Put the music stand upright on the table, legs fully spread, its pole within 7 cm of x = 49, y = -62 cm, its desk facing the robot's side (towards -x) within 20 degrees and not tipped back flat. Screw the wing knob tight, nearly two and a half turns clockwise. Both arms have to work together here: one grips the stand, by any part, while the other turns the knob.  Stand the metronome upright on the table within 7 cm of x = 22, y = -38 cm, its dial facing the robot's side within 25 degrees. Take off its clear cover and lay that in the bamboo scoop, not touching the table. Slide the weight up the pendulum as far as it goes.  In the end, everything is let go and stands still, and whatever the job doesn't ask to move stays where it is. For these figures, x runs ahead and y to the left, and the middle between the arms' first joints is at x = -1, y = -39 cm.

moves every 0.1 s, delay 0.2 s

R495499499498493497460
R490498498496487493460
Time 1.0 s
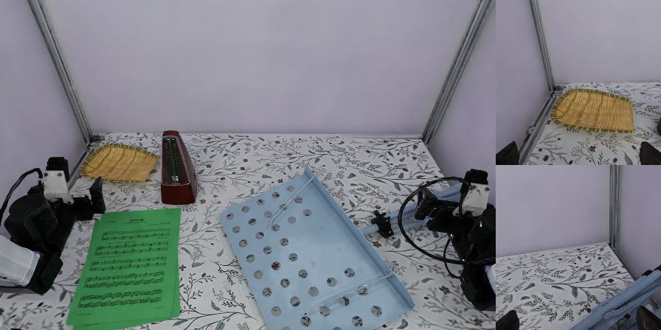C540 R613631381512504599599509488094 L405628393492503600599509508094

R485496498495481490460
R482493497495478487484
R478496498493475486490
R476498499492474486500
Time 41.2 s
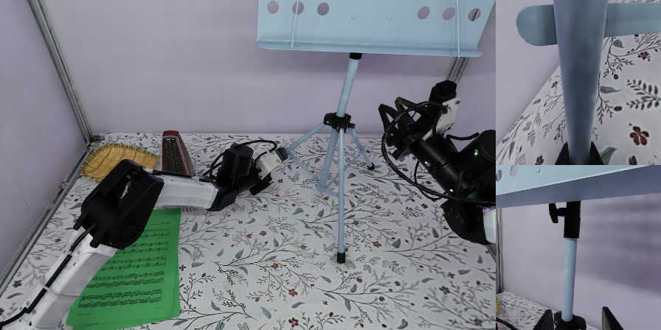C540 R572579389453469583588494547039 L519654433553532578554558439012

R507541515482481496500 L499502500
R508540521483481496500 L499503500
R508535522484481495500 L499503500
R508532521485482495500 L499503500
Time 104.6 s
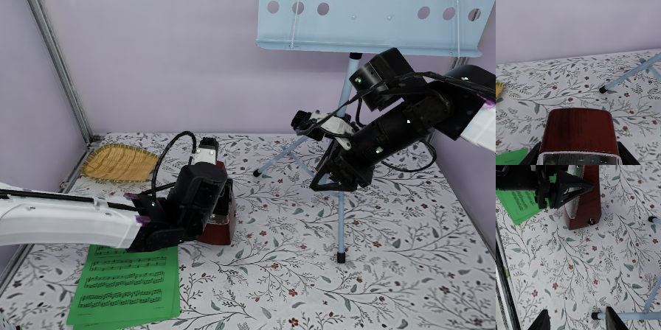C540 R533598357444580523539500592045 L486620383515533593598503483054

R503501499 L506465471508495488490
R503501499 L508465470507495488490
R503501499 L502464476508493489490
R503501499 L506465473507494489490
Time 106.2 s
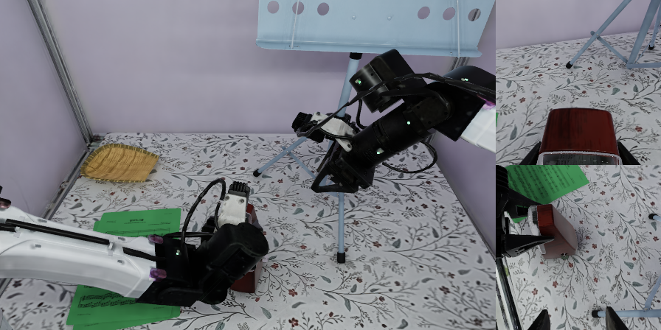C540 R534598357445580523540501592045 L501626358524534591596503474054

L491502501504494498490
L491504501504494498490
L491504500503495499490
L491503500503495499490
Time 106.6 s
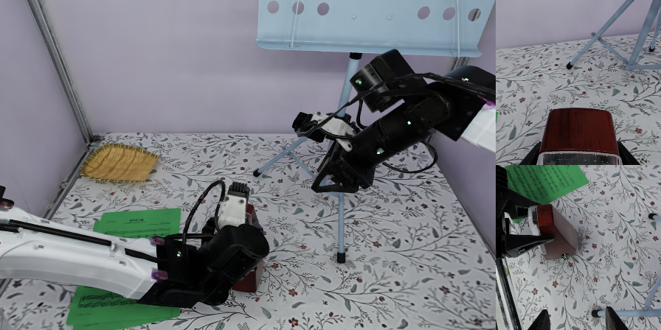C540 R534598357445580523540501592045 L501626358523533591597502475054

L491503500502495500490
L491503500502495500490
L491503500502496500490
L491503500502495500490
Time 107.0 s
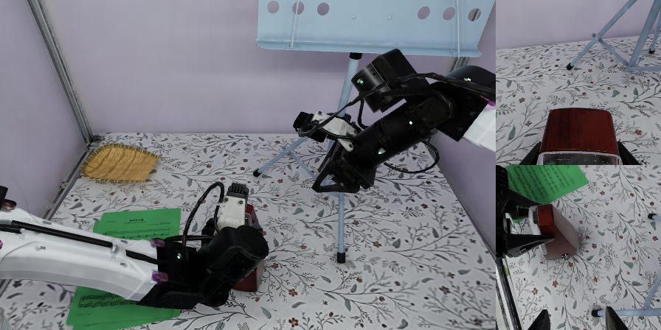C540 R534598357445580524540500592045 L501626359523532592597501475054

L491503500502495500490
L491503500502496500490
L491502500502496500490
L491503500502496500490
L491503500502496500490
L491503500502496500490
L492503500502496501490
L492502500502496501490
L492502500502496501490
L492502500502496501490
L492502500502496501490
L492502500502496501490
L492503500502496501490
L492502500502496501490
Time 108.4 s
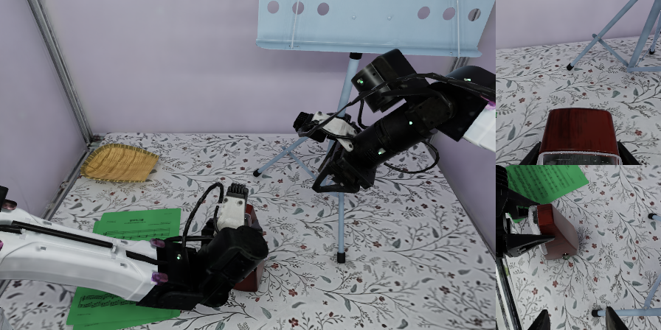C540 R534598357445580524540500592045 L501626358523532592597500476054

L493502501501497501490
L493502501501497501490
L493502502501497501490
L493502502501497502490
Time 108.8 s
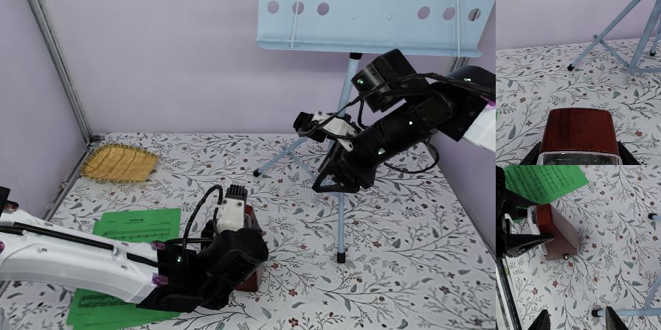C540 R534598357445580524540500592045 L500626358522531593597500477054

L493502502501497502490
R485503499500500500492 L493502501501498502520
R470507498500500500492 L494503501500498502520
R466508498500500500484 L494503501500498502517
R455510499500500501484 L495504497501499502500
R453508502501501502484 L495503494503500501500
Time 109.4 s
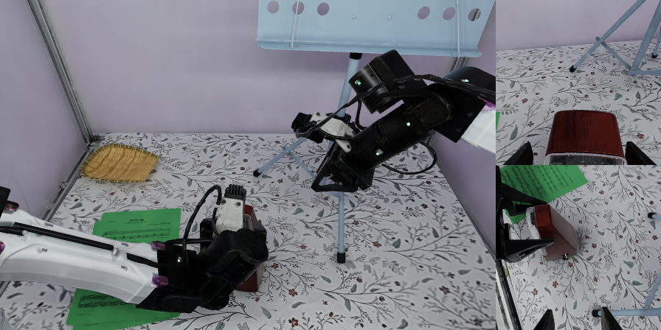C540 R532599356446581524540500592036 L500626358521530593598500478072

R456502504502502503484 L495503492504500501500
R458500504502501503486 L497502491504501501500
R463499504502502503489 L499497492504501501500
R467499504502501503493 L500496493504501502500
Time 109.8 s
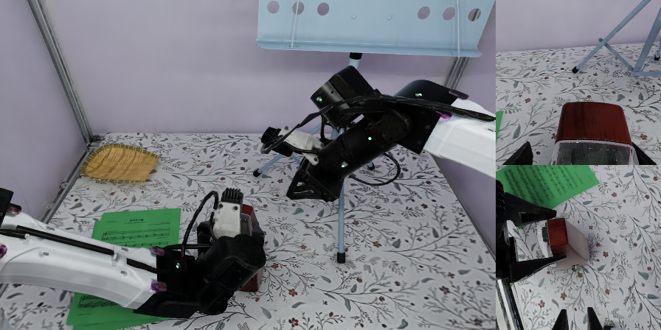C540 R522604355447582521539501592016 L499627358520527594598500480072

R471499502502501503500 L499497494503501502500
R474498502502501503500 L499498495503502503500
R476497502502501503500 L498500495502502503500
R480496502502500503500 L499500496502502503500
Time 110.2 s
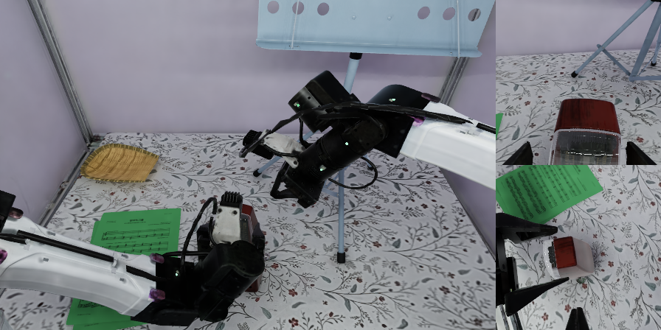C540 R514605355447582522540502592000 L499625356520523595598498480072

R483496502502500502500 L500498494502502503500
R487496501 L501496493503502502500
R488495501502500502500 L501495492504502502500
R489496500 L501495492504502502500
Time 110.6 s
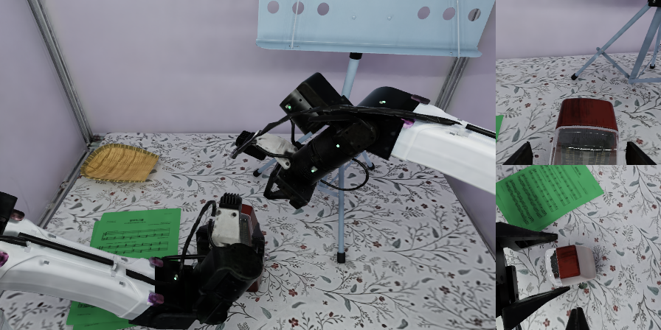C540 R511606355447581522541502591000 L499624355520520596598498480072

R489496500 L501496494503502503500
R489496500 L500498496502502503500
R489496500 L499501497501502504500
R490497500 L499503498500502504500
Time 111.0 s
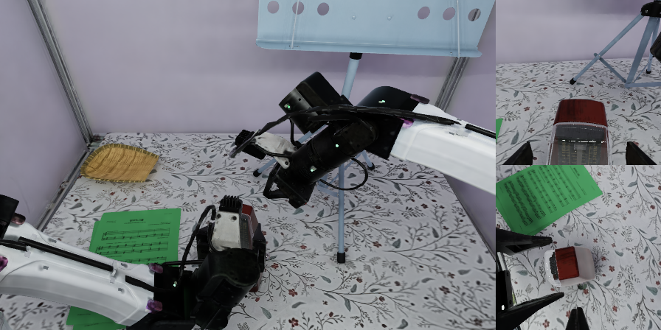C540 R511606356447581523541501591000 L499623354521517596598498479072

R493499501 L500503498500502504500
R496500501 L500503498500502504500
R498499501 L500503497500502504500
L500504497499502504500
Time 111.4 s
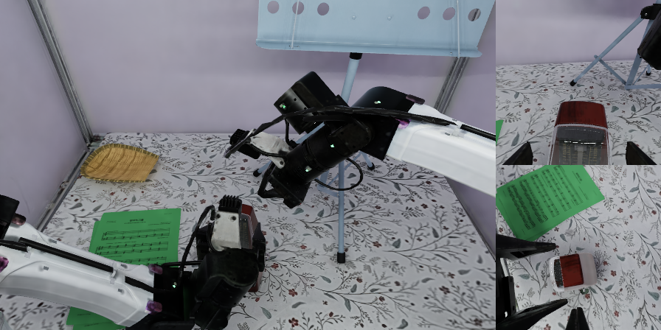C540 R509605355445581523540501591000 L499622353521515597598498480072

L500505497499502504500
L500505497499502505500
L500505497499502505500
L500505497499502504500
L500505497499503505500
L500505497499503505500
L500505497499503505500
L500505497499503504500
L501505497499503504500
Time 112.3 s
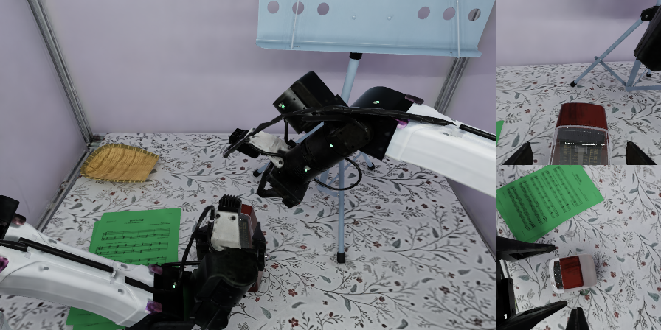C540 R508605355445580524541501591000 L499622354520515597598497480072

L501504497499503504500
L502502498499502503500
L502502498499502503500
L502502498499502503500
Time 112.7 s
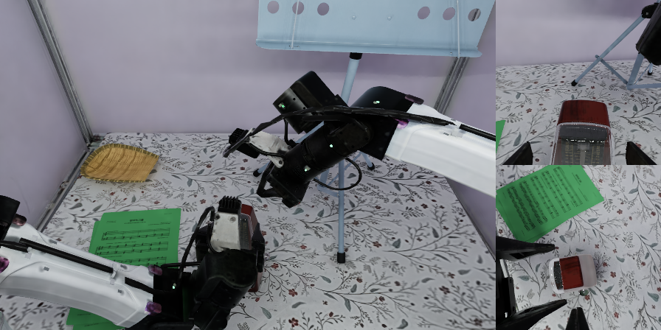C540 R508605355445580524541501591000 L499622353520515597598499480072

L502502498499502503500
L502502498499502503500
L502502498499502502500
L502501498499502502500
L502500499
L502500499
L502499499
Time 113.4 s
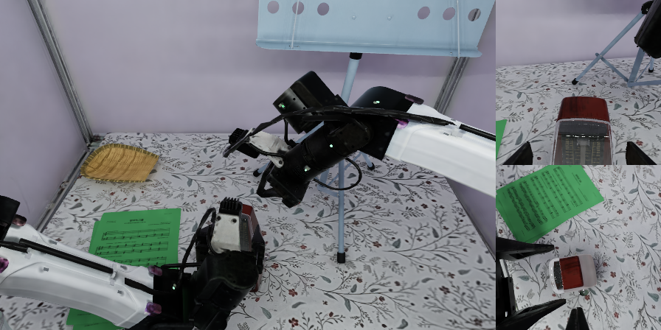C540 R508605355445580524541501591000 L499623353520516597598501480072

L503498499
L503498499
R491506503 L503499499499503499500
R481513505 L504499499500505499500
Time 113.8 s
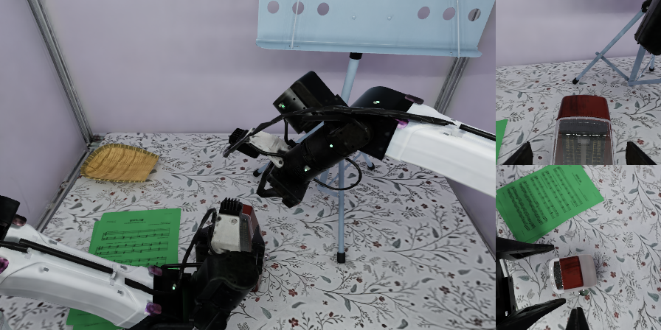C540 R508605355445580524541501591000 L499623353520516597598502479072

R476518507 L504499499500505499500
R476521507 L503499499500504499500
R484517505 L502497500500503498500
R490511505 L502497500500502498500
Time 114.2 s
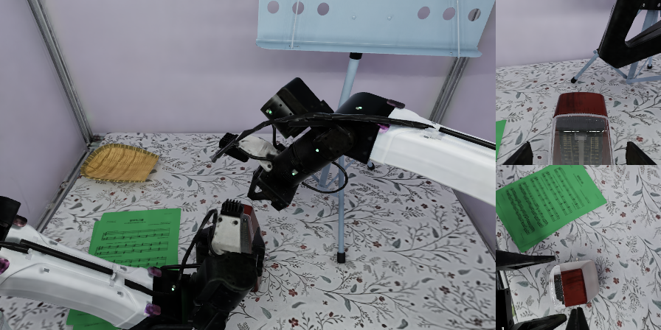C540 R503609357446581523540501592000 L499624353522517596597503477072

R495508503 L502497500499502497500
R498512502 L501497500499502497500
R505523498498500497500 L501497500
R510528495496500493500 L501497500
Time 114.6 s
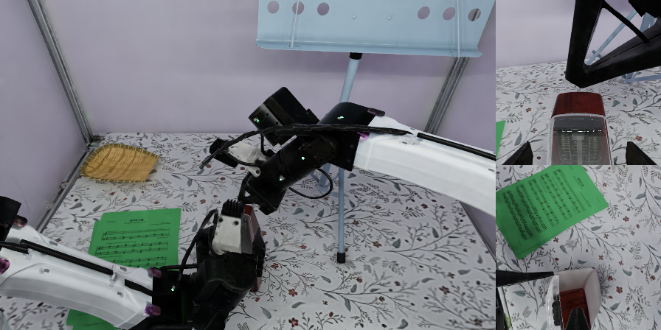C540 R499612358445580524540501592000 L499624353522517596597503477072

R513529493494500491500 L501497500
R515531492493500489500 L500497501
R517535490492500488500 L500497501
R517536490492500488500 L500497500
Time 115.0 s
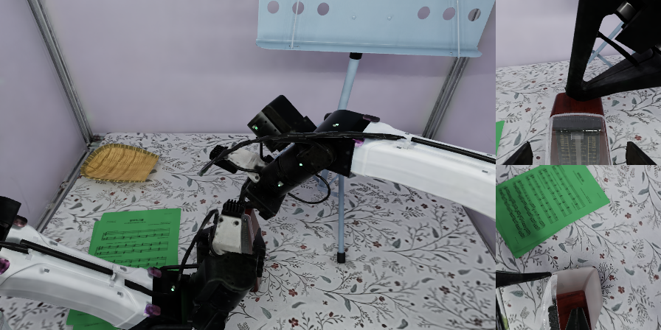C540 R500615358445580523540501591000 L500624353523517596597503476072

R519539489491501486500 L500497500
R521542488491501485500 L500497501
R522544487490501484500 L500497501
R524547487489501483500 L500497501
R525549486489501482500 L500497501
R526552485488501481500 L500497501
R526552485488501481500 L500497501
R526552485488501481500 L500496500
R526552485488501481500 L500496500
R526552485488501481500 L500496500
R526551485489501481500 L499497501
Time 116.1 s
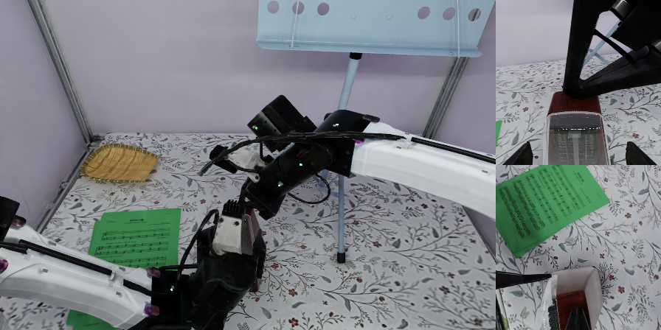C540 R500615358445581523540501591000 L500624352524517595597503475072

R526551485488501481500 L499497501
R526551485488501481500 L499497501
R526551486489501481500 L500496500
R526552485488501481500 L500496500
R526552485488501481500 L500496500
R526552485488501481500 L500497501
R526551485488501481500 L500497501
R526551485488501481500 L500498501
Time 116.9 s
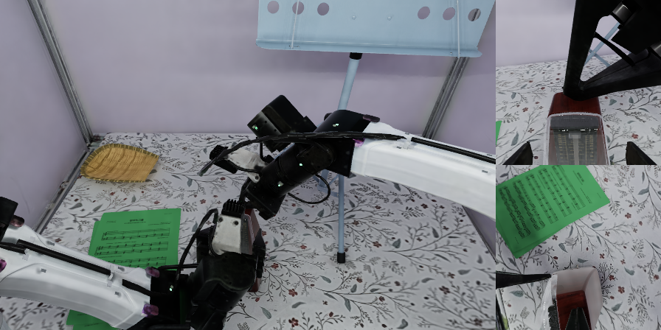C540 R500615358445581523540501591000 L500624352525517595597502474072

R526551485489501481500 L500498500
R526551485488501481500 L500498500
R526552485488501481500 L500498500
R526552485488501481500 L499498501
R526551485488501481500 L499498501
R526552485488501481500 L500498501
R526551485488501481500
R526551485488501481500
R526551485489501481500
R526551485489501482500
R526552485488501481500
R526552485488501481500 L499501500500500499495
R526552485488501481500 L498504499499500499495
R526551485488501481500 L498504499499500499490
R526551485488501481500 L498504499499500500490
R526551485488501481500 L499502500500500500490
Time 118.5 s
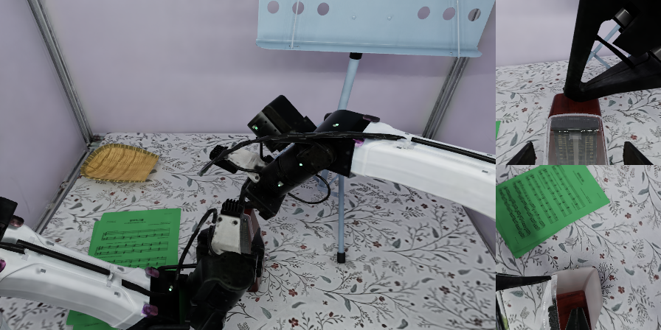C540 R499615358445580523540501591000 L500624352525517595597501474068

R526551485488501481500 L499502500500500500490
R526552485488501481500 L499502500500500500490
R526552485488501481500 L499502500500500501490
R526551485488501481500 L500502499499501501490
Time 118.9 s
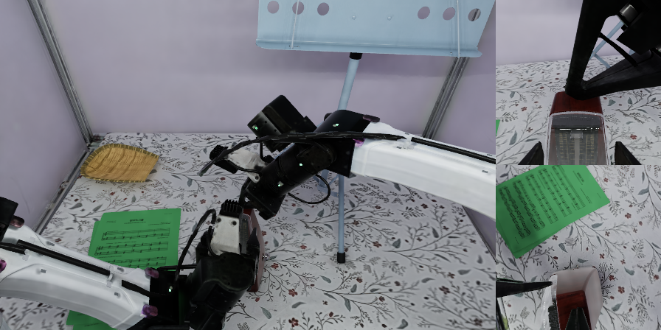C540 R500615358445580523540501591000 L499624352525517595597500475053

R526551485488501481500 L500502499499501501495
R526551485488501481500 L500502498500501500495
R526552485488501481500 L500502497501500500495
R526551485488501481500 L499502494503500500505
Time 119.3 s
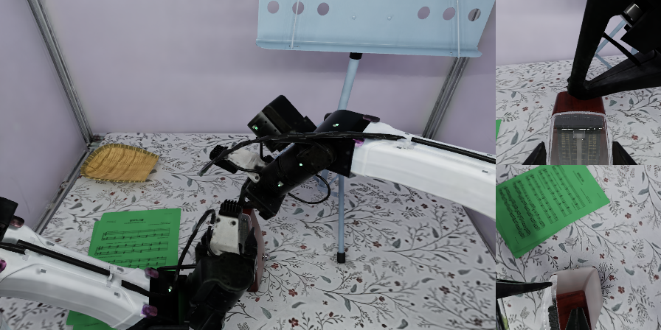C540 R499615358445580523540501591000 L499624352524517595597501475050

R526551485488501481500 L497502492505500499500
R526551485488501481500 L497502489506500499500
R526552486488501481500 L496502488507499499500
R527552486488501481500 L497503488507498500500
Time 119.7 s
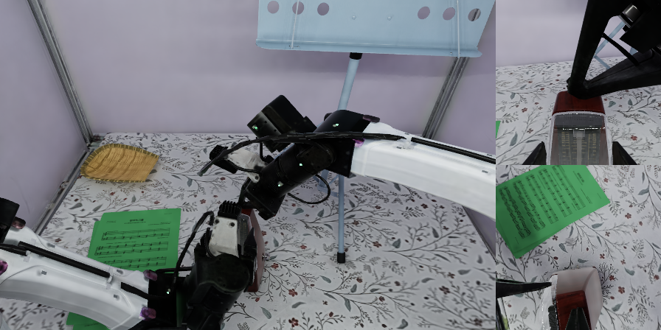C540 R499615358445580523540501591000 L499624352526515595597500474050

R527552486488501481500 L497503487507498500500
R527552486488501481500 L498505490507498502500
R527552486488501481500 L497506493506498503500
R527552486488501481500 L497506495505497503500
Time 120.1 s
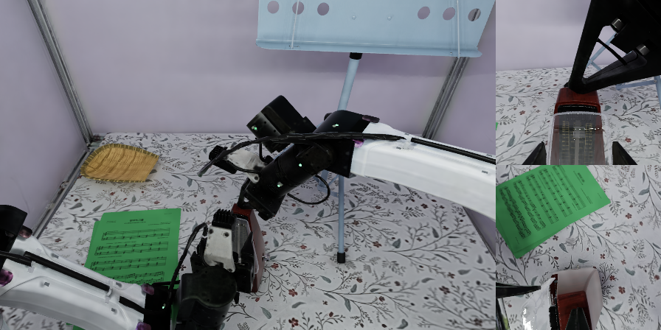C540 R499615358445580523540501591000 L498623348527508596596497473050

R527552486488501481500 L497506495504498503500
R527552486488501481500 L498507496503498504500
R527552486488501481500 L499509497502498505500
R527552486488501481500 L500510498501498505500
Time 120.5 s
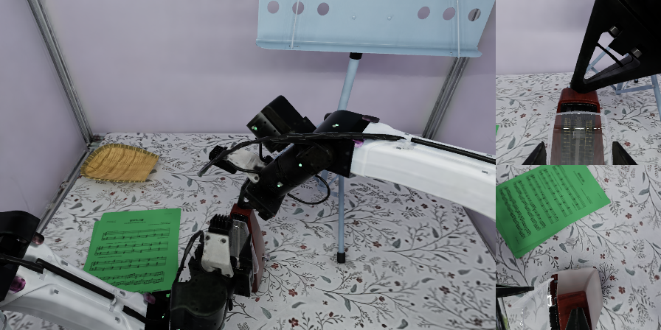C540 R499615358445580523540501591000 L498622347527504596596496473050

R527552486488501481500 L500511498501498506500
R527552486488501481500 L500511498501499506500
R527552487488501481500 L500511498501499506500
R527552486488501481500 L500511498500499506500
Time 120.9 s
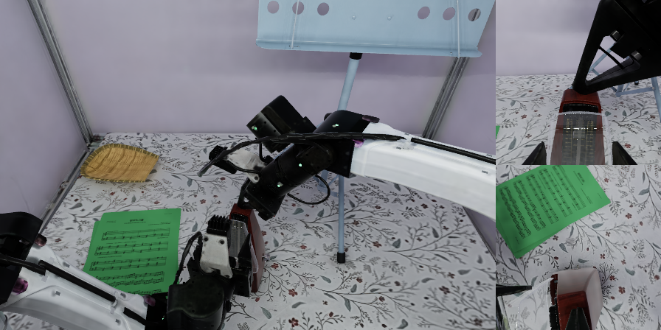C540 R499615358445580523540501591000 L497622347526503597596495474050

R527552486488501481500 L500512498500499506500
R527552486488501481500 L500513498500499507500
R527552486488501481500 L500513498500499507500
R527552486488501481500 L500513498500499507500
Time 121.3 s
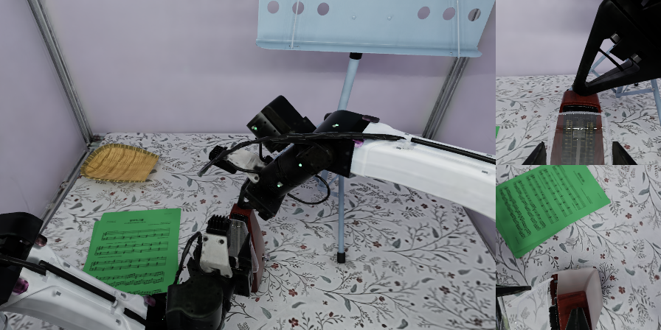C540 R499615358445580523540501591000 L497621347526502597596495474050

R527552486488501481500 L500513498500499507500
R527552487488501481500 L500513498500499507500
R527551486488501481500 L501512499500499506500
R527551486488501481500 L500509499500499505500
R527551486488501481500 L500505500500500504500
R527552486488501481500 L500505500500500504500
R527551487488501481500 L499498495500500504500
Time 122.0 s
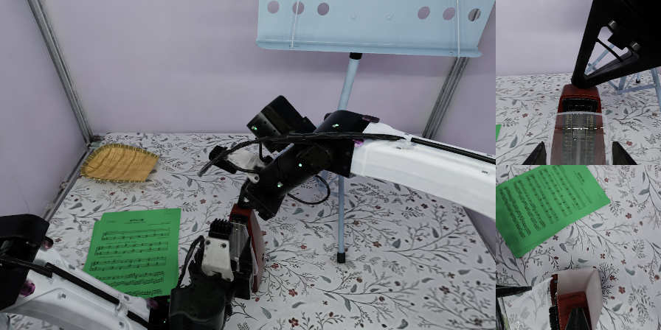C540 R499615358445580523540501591000 L498623346525503597597497475050

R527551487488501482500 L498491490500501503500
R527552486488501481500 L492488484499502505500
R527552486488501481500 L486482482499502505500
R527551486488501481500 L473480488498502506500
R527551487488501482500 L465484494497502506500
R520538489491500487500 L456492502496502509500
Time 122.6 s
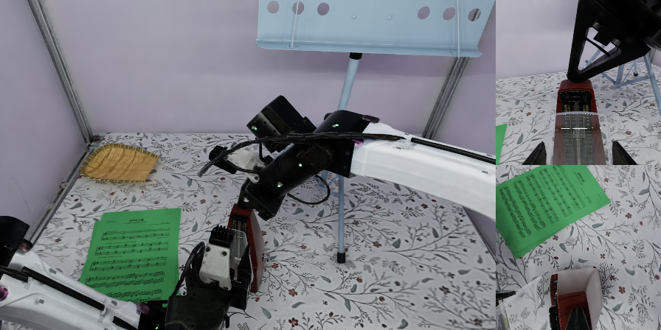C540 R499615358445580523540501591000 L496621341528505596596504472050

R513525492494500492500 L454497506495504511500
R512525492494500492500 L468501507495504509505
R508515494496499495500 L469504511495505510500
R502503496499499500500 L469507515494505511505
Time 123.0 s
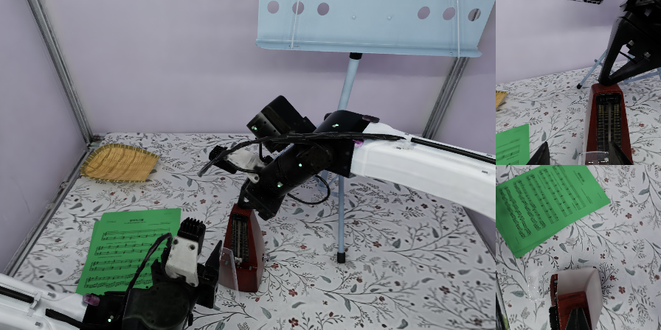C540 R499615358445580523540501591000 L484616340530509595595510469044

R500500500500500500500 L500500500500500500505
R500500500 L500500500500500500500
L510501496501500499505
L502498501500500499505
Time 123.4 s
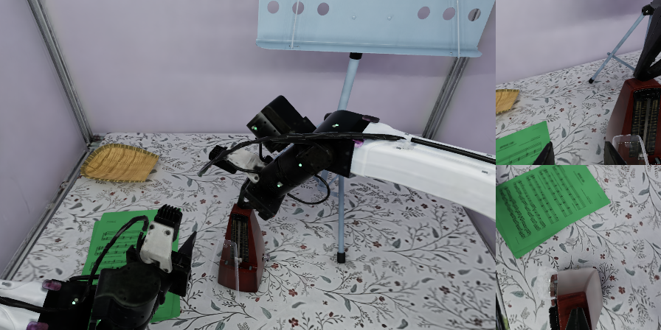C540 R499615358445580523540501591000 L476616344530513595594514468037

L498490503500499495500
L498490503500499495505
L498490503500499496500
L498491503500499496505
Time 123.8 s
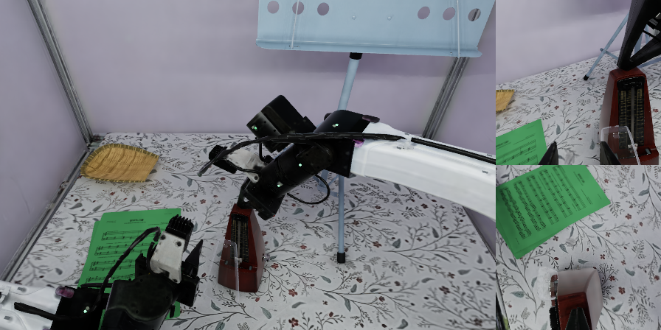C540 R499615358445580523540501591000 L478619342531514594593517467031

L498491503500499496505
L498491503500499496500
L498491503500499496505
L498491503500499496500
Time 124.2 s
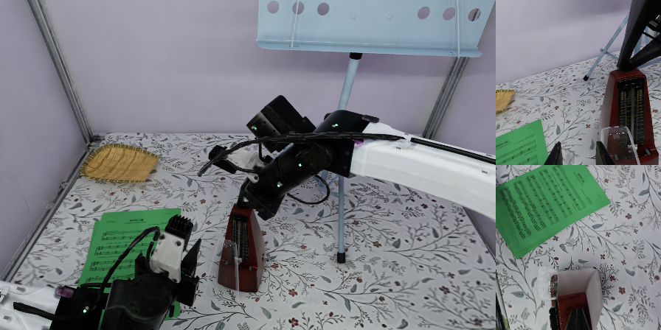C540 R499615358445580523540501591000 L478619342531514594593517467024

L499492503500499497505
L500495502500499498505
L501497501
L502498501500500499505
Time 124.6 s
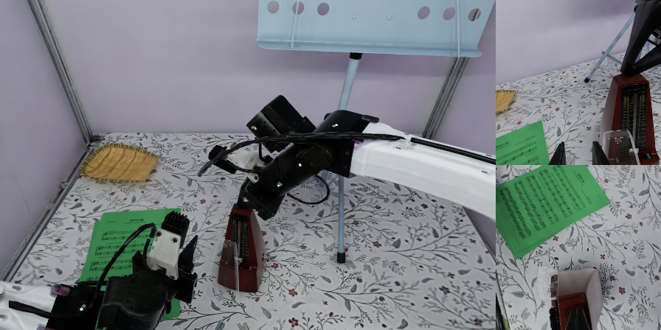C540 R499615358445580523540501591000 L477617343531513594593515468019

L502498500
L502497501500500499505
L502497500500500499505
L502497500
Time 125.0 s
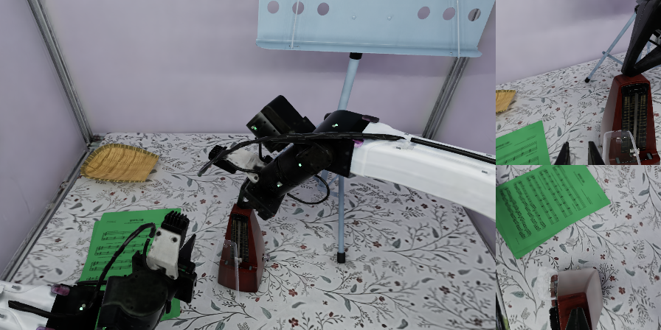C540 R499615358445580523540501591000 L477617343531513594593515468012

L502497500500500499505
L502497501
L502497501500500499505
L502497500500500499505
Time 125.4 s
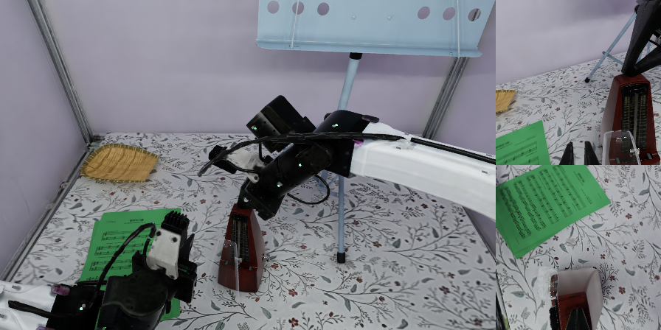C540 R499615358445580523540501591000 L477617343531513594593515468006

L502497500
L502497500500500499505
L502497500
L502497501
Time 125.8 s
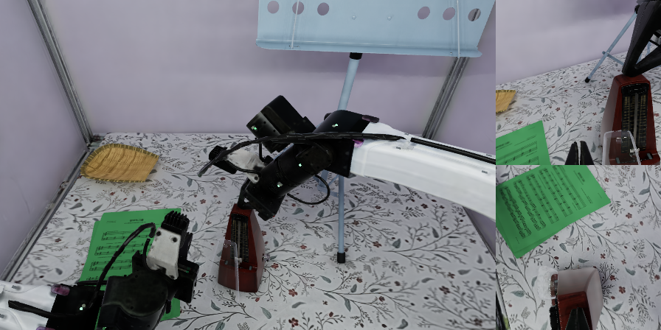C540 R499615358446581523540501591000 L477617343531513594593515468000

L502497501
L502498500
L501498500
L501499500
L508513499495501498540
L515526498490501498540
L515527498490501498540
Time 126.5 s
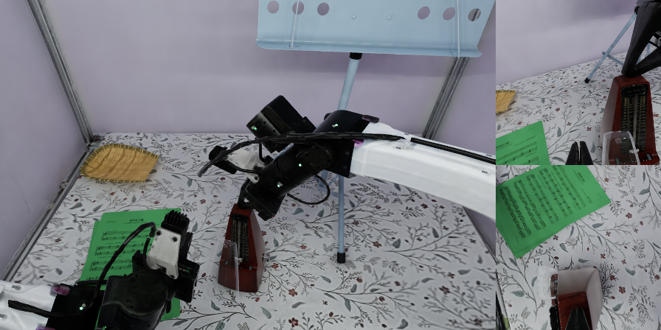C540 R499615358446581523540501591000 L478617343531513594593515468006

L517535497488502499535
L515536496488503499530
L516535496487503498515
L513527497490502498500
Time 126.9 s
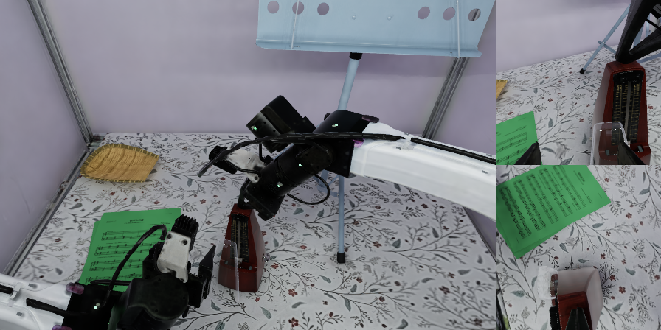C540 R499615358446581523540501591000 L481623342531520593594511467066

L511523497491502498500
L510520498492501498500
L510520498492501498500
L509519499493501499500
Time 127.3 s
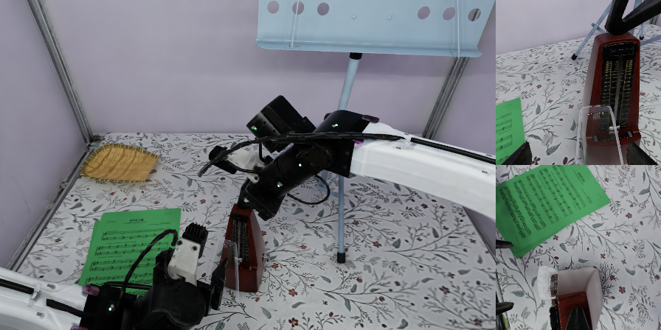C540 R499615358446581523540501591000 L484630342533528590593507464074

L507518499494501499500
L506516499494501499500
L507515499495501499500
L507515499495501500500
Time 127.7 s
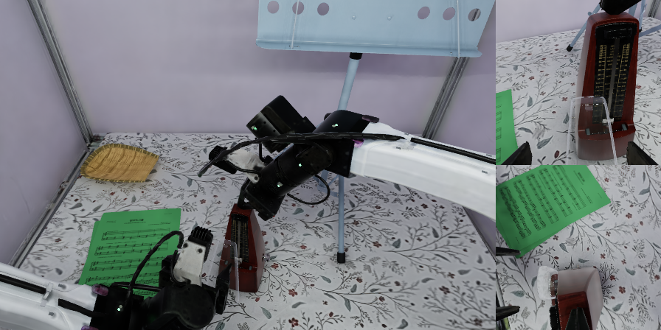C540 R499615358446581523540501591000 L486634341534532588593505463074

L506513499496500500500
L505510499497500500500
L503507500
L503506500
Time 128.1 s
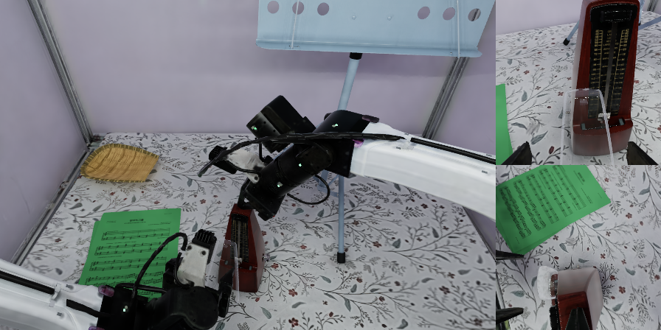C540 R499615358446581523540501591000 L487637341534535587593503462074

L502506500
L502506500
L502506500
L502506500
L502506500
L502505500
L502502500
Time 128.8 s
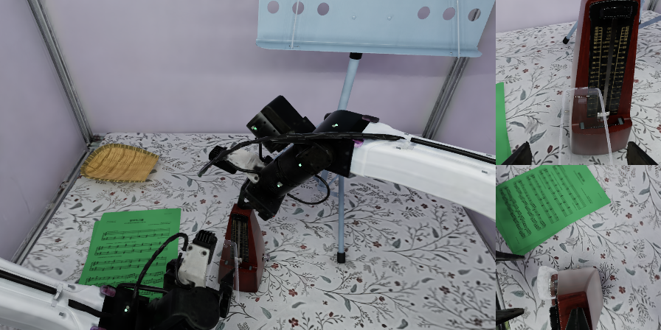C540 R499615358446581523540501591000 L487638341534536587593503462074

hold
hold
hold
hold
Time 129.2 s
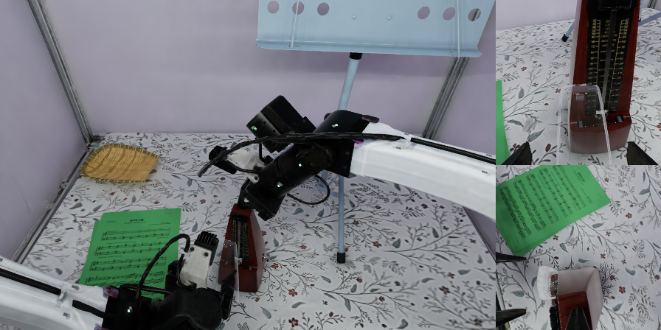C540 R499615358446581523540501591000 L488639341534537587593503462074

hold
L504503507499500498500
L507506513498501496500
L508506515498501495500
L510504513499502495500
L511502509500503496500
